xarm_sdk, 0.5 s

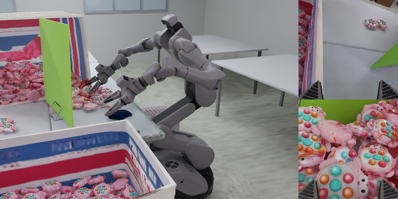R 503 -368 87, 77 -14 -63, 11 -93 34, 93. L 510 329 196, 69 -39 -61, -15 -90 40, 87. Base. Camera 794 1738 760, -33 -88 -34, -94 35 0
right.set_servo_cartesian([502.6, -367.6, 87.1, 151.5, -44.5, 27.8])
right.set_gripper_position(662)
left.set_servo_cartesian([509.6, 329.0, 196.4, 147.1, -43.1, 14.2])
left.set_gripper_position(616)
base.move(0.0, 0.0, 0.0)

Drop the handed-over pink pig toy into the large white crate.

right.set_servo_cartesian([488.7, -295.1, 160.4, 155.4, -49.3, 33.3])
right.set_gripper_position(371)
left.set_servo_cartesian([481.5, 222.7, 206.6, 140.4, -36.9, 8.6])
left.set_gripper_position(621)
